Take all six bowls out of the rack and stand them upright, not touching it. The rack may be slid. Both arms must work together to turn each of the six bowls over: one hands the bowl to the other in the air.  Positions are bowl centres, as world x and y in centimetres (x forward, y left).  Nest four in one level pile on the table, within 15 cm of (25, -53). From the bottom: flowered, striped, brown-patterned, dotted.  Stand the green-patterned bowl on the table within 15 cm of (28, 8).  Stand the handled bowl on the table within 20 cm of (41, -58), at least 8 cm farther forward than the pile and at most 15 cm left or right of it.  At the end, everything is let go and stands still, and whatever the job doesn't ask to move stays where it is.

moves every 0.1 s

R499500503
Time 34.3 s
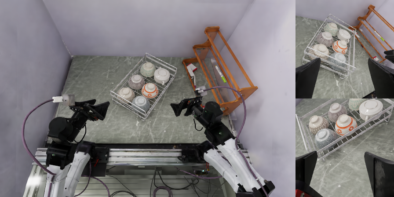C559 R551683356449521584585525546091 L458662343540495591579452462091

R497500506
R492500520500500498500
R486498533501500497500
R488494530503500498500
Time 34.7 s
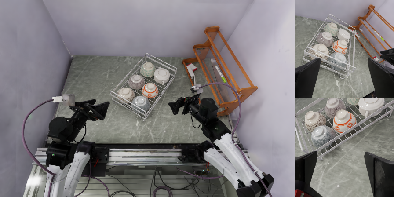C559 R548689361450529582586525544091 L458662343540495591579452462091

R487484535506501499500
R486471538510501501500
R483464546512501501500
R486466540512501501500
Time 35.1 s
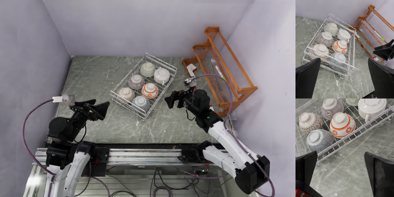C559 R544690371451532581587523544091 L458662343540495591579452462091

R487473540510501500500
R488475541509501499500
R485468548511502500500
R488470542511502500500
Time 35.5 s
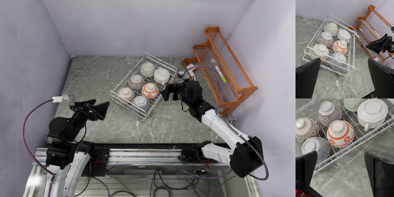C559 R539691381451534580587520544091 L458662343540495591579452462091

R489473541510502500500
R489474543510502499500
R485472551509502498500
R489475543509503499500
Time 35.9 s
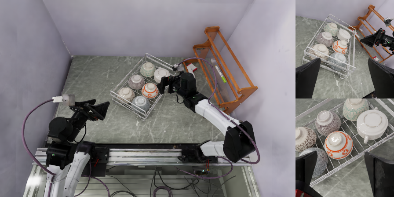C559 R534691393452535580588517545091 L458662343540495591579452462091

R490476541508503499500
R491477542508503498500
R487476550508503498500
R490479542508502498500
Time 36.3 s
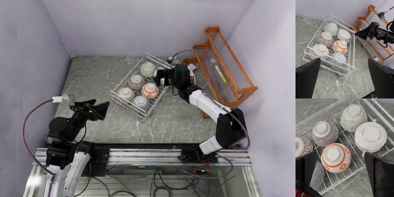C559 R530690404453535581588515545091 L458662343540495591579452462091

R491482540507502498500
R491481541507502497500
R488478550507503497500
R492482541506503497500
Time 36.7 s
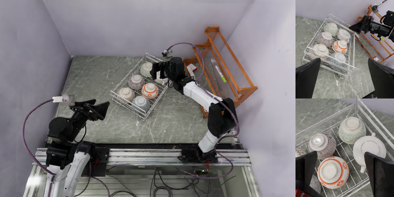C559 R525689414453534582588512545091 L458662343540495591579452462091

R493487538504503496500
R494490538503503496500
R490488546503503496500
R493489538503503496500
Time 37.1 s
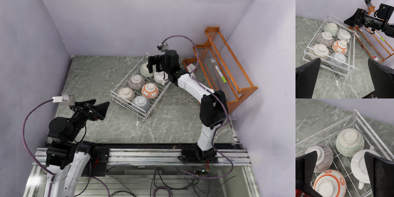C559 R521688426455534582589509545091 L458662343540495591579452462091

R494493537502503495500
R494495537502503495500
R491492544502503495500
R492501541501503495500
